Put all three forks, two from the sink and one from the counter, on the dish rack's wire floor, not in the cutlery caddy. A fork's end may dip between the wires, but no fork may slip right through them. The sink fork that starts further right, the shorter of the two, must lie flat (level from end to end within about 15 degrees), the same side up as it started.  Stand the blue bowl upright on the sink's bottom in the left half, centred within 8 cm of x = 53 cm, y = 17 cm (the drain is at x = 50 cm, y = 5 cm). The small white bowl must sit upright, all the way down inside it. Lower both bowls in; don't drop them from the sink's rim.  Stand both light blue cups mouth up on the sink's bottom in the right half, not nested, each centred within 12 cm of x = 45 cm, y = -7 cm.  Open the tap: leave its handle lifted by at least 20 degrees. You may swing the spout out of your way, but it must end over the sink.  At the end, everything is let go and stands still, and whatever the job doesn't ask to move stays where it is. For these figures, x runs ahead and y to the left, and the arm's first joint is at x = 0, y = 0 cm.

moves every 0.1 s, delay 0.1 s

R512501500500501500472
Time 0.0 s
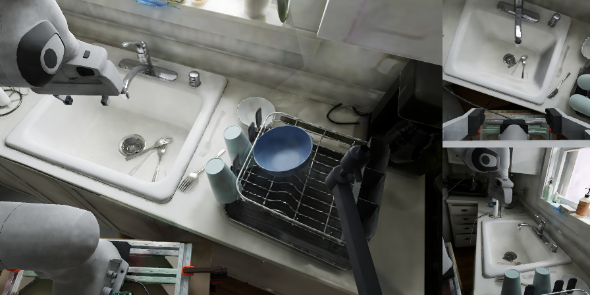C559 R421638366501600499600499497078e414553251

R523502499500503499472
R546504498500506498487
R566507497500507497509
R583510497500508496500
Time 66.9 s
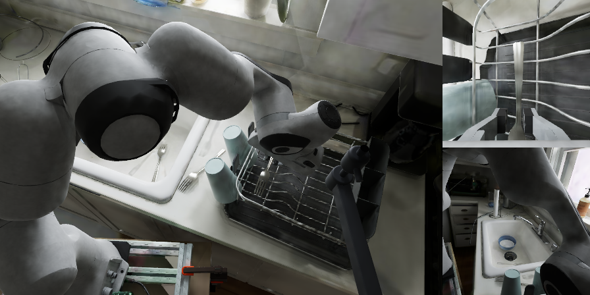C559 R540694356472595512587531461020e465571317

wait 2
R500487499
R502474499
R503453495499500497500
R504435491497500494500
R498429489494500491500
R490432488492500490500
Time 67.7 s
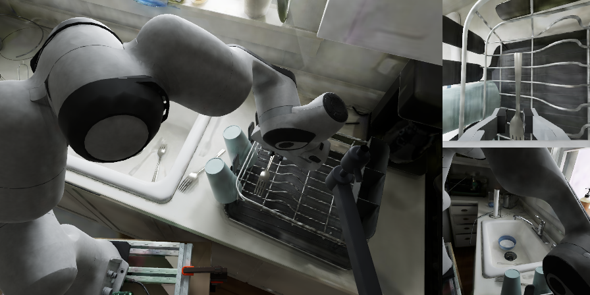C559 R544681355477596513589526462020e461566314

R467441497492500492500
R449449504493500494500
R427459513494500496500
R413465518495500496500
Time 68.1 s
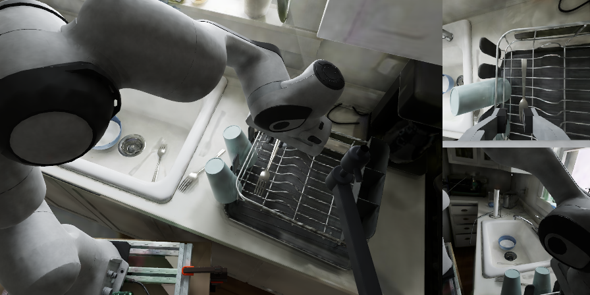C559 R537667357483598510590520461020e450558309

R405477522495499496500
R401486524495498496500
R401498525494497495500
R404507525493496494500
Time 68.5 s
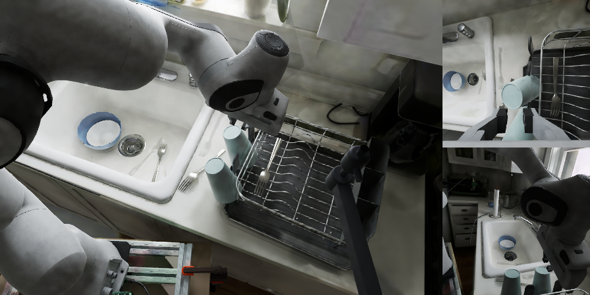C559 R507660368484599506591517463020e435550301

R408515525493495493500
R412520526493495493500
R415524526493494492500
R417526527492494492500
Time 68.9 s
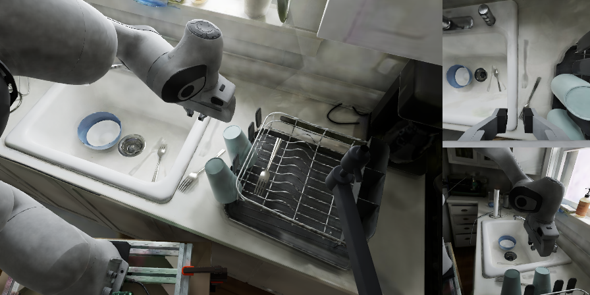C559 R478667378488599499594511468020e427548300

R421533527492494492500
R425541528492493492500
R436556527492493492500
R444569526492493492500
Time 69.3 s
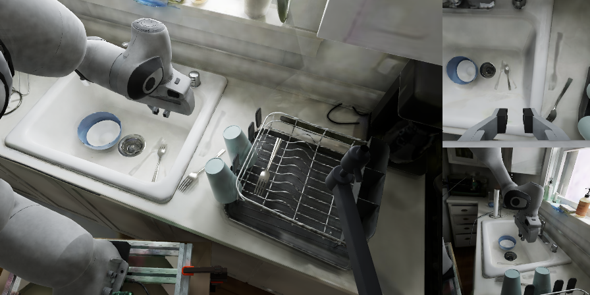C559 R452676386494600492597504474020e425550307

R461584522492494492500
R473593519493494493500
R485600518493494493500
R492604518493495493500
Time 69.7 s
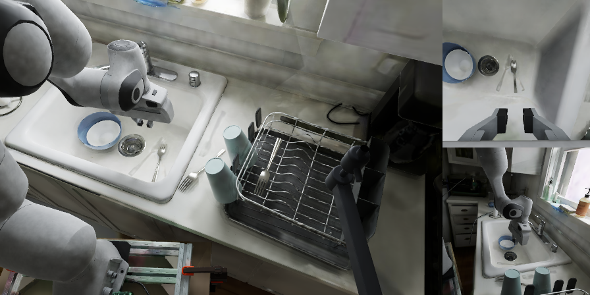C559 R439700389500599486598497481020e426559325

R498603517495496494500
R502600517496497495500
R504588516498498496500
R506576515499499496500
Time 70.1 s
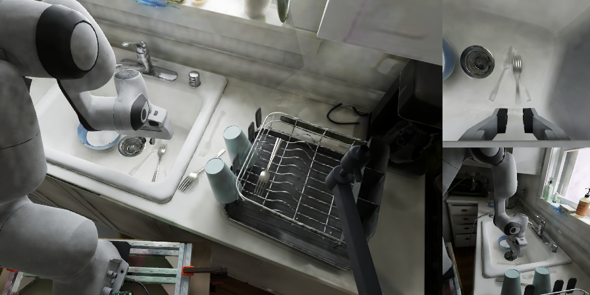C559 R437728389502598482599495484020e428576345

R506556514499499496500
R506541513500499496500
R505524513500499496500
R504513512500499496500
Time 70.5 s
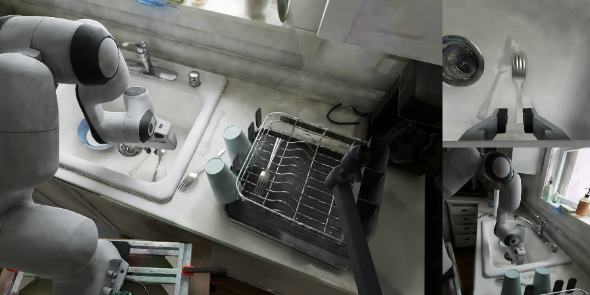C559 R438742390502598481599495485020e429588354

R504506511500499496500
R503504510500499496500
R503504509500499496500
R503504508500499496500
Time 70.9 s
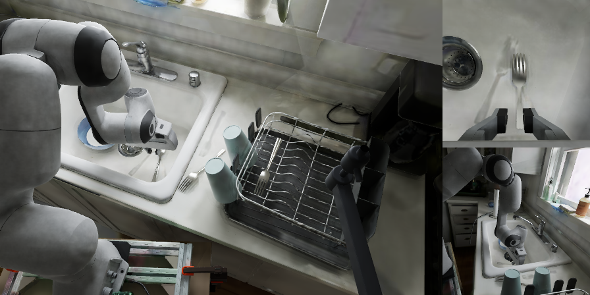C559 R438743391503598482599494485020e429590355

R503504506500500497500
R502505504
R501504501
R501502500
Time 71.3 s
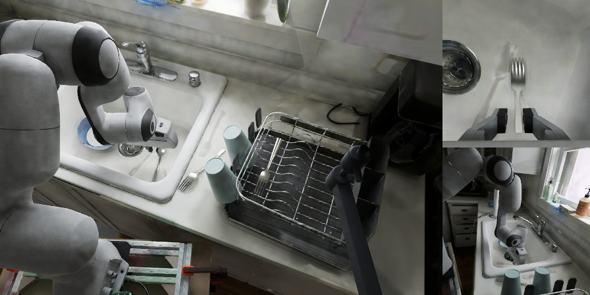C559 R438744393505598482599492485020e428591356

hold
hold
hold
hold
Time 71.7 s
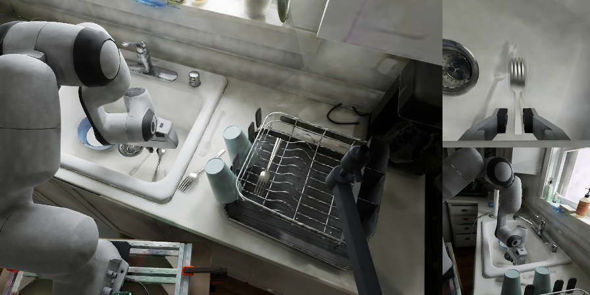C559 R439744393506598482599492485020e428592356

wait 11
R500501499500500500514
R501505498500499500514
R501506498500499500507
R502509497
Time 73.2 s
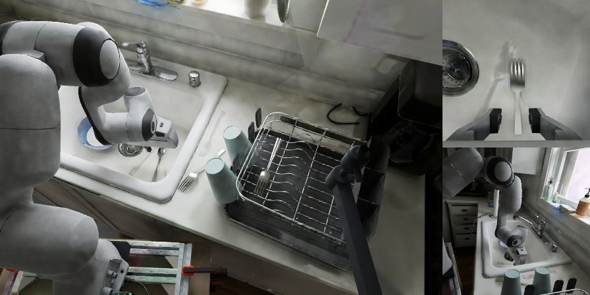C559 R439744393506598482599492485035e428591356

R503512497
R503513496
R504516496500498500500
R505518497
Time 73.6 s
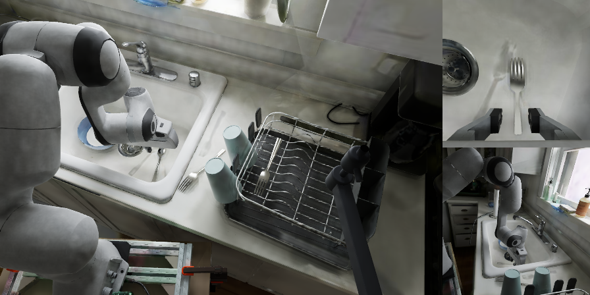C559 R439744393506598481599491485033e428592356

R505518498
R505519499
R505520501
R505519503501497500500
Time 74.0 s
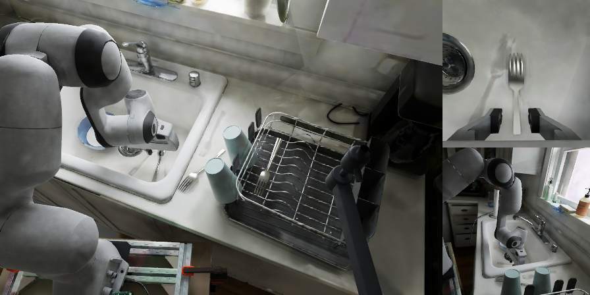C559 R439746391506598480599491486033e428593357

R505520503502497500500
R506521504502497500500
R505520504502497500500
R505521504
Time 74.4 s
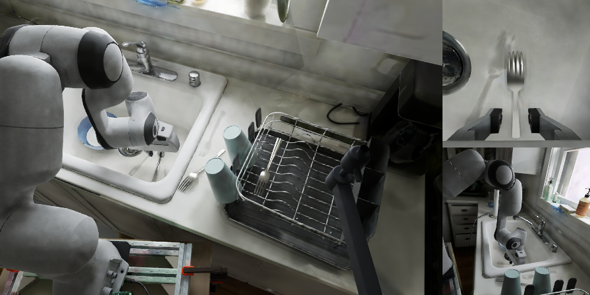C559 R440748391506598480599491486033e429595357

R505522504502497500500
R504521504
R504521504
R504522504
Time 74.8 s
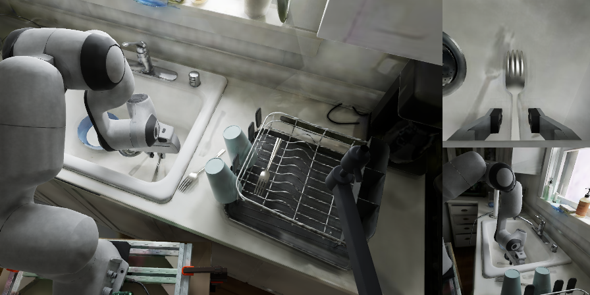C559 R440751391506598480599491487033e429597358

R504520504
R504519504
R504517504
R503516504
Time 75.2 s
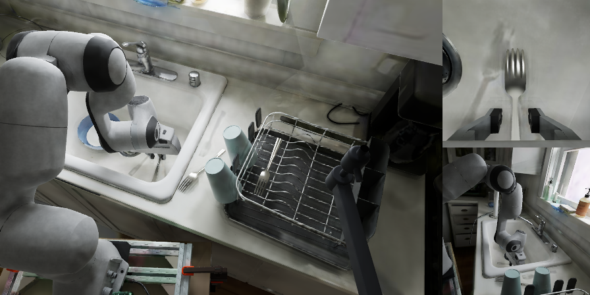C559 R440753391506598480599491487033e429599359

R503516504
R503516504
R503516504
R503517504
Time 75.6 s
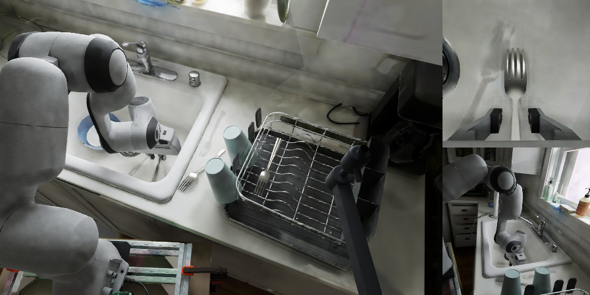C559 R440754391506598480599491487033e429600359

R503517504
R503517504
R503517504
R503516504
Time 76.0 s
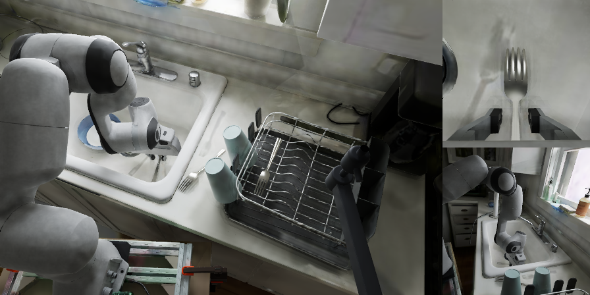C559 R440755391506598480599491487033e429601360

R503516503
R503516503
R503516503
R503517504
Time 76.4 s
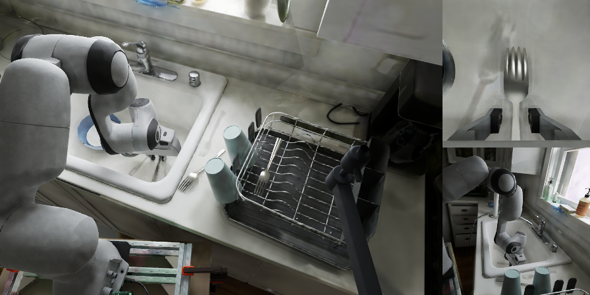C559 R440756391506598480599491487033e429602360

R503517504
R503517504
R503517504
R503515503
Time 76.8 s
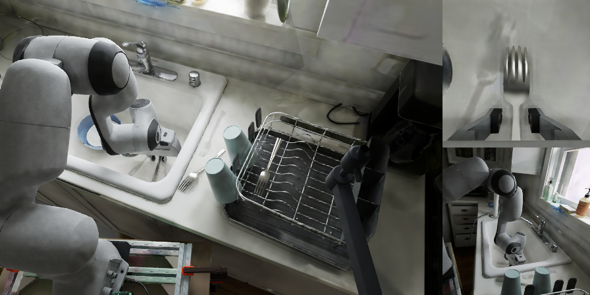C559 R440757391506598480599491487033e429603360

R503514503
R503513503
R503513504
R503512503
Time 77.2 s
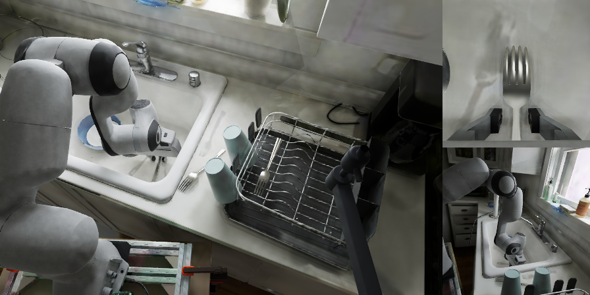C559 R440758391506598481599491488033e429603361

R502509502
R500500500500500500500
hold
R500499500
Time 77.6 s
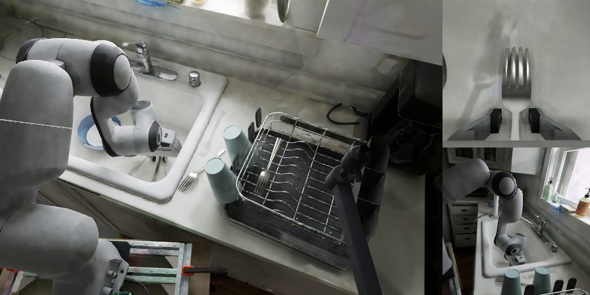C559 R441758391506598481599491489033e429604361

R500498499
R500497499
R500496499
R499495499
R499494498
R499493498
R499492498
R499492497
R499491497
R499490496
R499489496
R499489496500500500494
R499489496500500500494
R499489496500500500489
R498489496500500500489
R498489495500500500489
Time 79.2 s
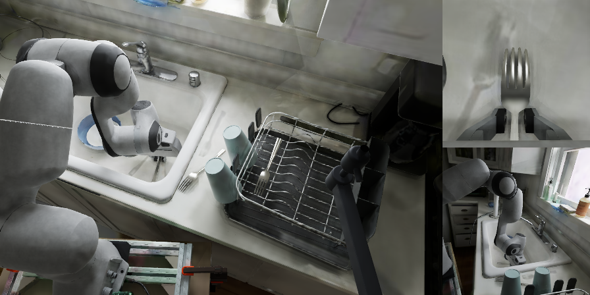C559 R441758391506598482599491489010e429604361

R498489495499500500494
R498489495499500500493
R498491496499500500495
R498493497499500500495
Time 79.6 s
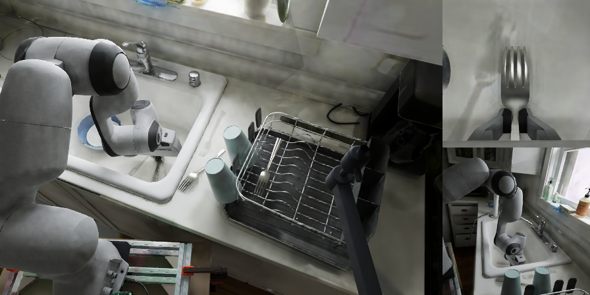C559 R441757391506598482599492489008e429603361

R499497498499500500495
R500499499499500500504
hold
R501502500
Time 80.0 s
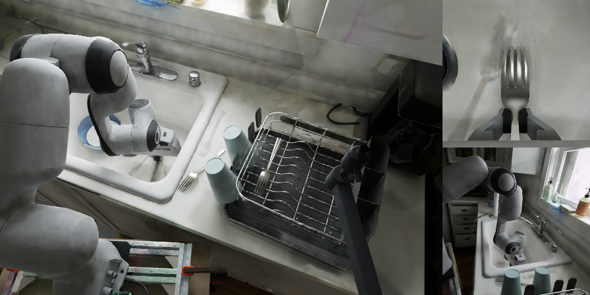C559 R440755390506598481599492489008e429601360

R501502501
R500502502
R500502502
R500502502
R500502502
R500502502
R500502502
R500502502
R500502502
R500502502
R500502502
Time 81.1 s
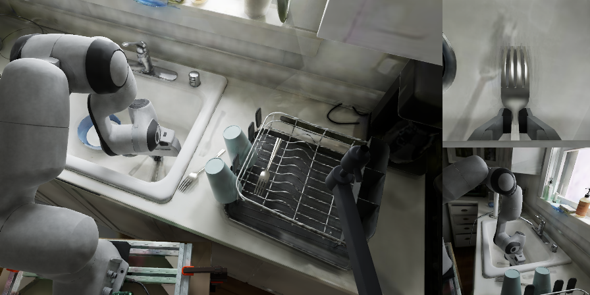C559 R440755390506598481599491489008e429601360

R500502501
R500502500
R500502500
R499502500
R499502500
R499502500
R499502500
hold
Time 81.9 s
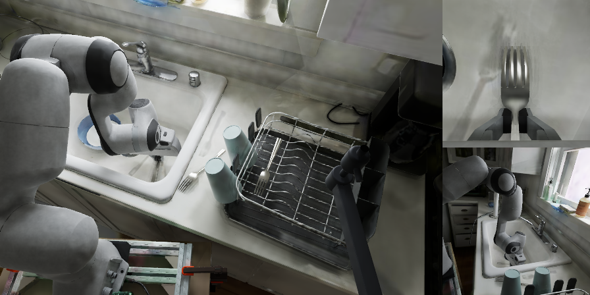C559 R440755390506598481599491489008e429601360

hold
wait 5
R500487500
R499475501
R495451505
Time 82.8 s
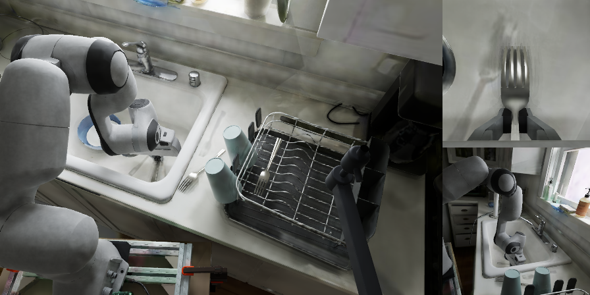C559 R440755391506598481599491489008e429600360

R491429506501501500500
R494406500501503500500
R498390492502504501500
R504383482502506501500
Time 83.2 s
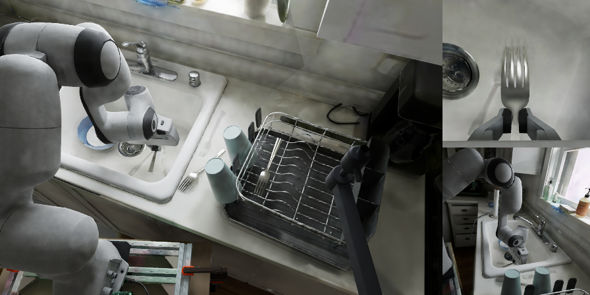C559 R439738397506598483599491487008e428587352

R509382475503506502500
R516386470503507502500
R522391467504507502500
R533399463504507502500
